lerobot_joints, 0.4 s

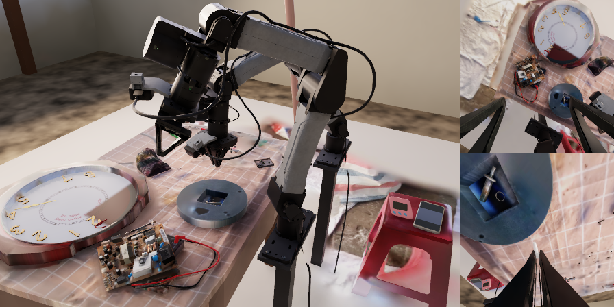R joints 51 124 105 -68 0 -22, 269 107 70, 3 5 -100, 96 -29 2, 8. L joints 41 77 97 -84 6 11, 222 394 296, 41 20 -89, 47 -88 2, 98. Camera -200 939 644, 39 -77 -50, -89 -45 -1
{"right_j1.pos": 51.3, "right_j2.pos": 123.6, "right_j3.pos": 104.7, "right_j4.pos": -67.9, "right_j5.pos": -0.4, "right_j6.pos": -22.0, "right_grip.pos": 8, "left_j1.pos": 40.6, "left_j2.pos": 76.7, "left_j3.pos": 97.2, "left_j4.pos": -83.9, "left_j5.pos": 6.3, "left_j6.pos": 10.6, "left_grip.pos": 100}

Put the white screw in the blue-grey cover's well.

{"right_j1.pos": 58.8, "right_j2.pos": 133.1, "right_j3.pos": 121.5, "right_j4.pos": -73.2, "right_j5.pos": -0.4, "right_j6.pos": 1.4, "right_grip.pos": 4, "left_j1.pos": 40.6, "left_j2.pos": 76.7, "left_j3.pos": 97.2, "left_j4.pos": -83.9, "left_j5.pos": 6.3, "left_j6.pos": 10.6, "left_grip.pos": 100}
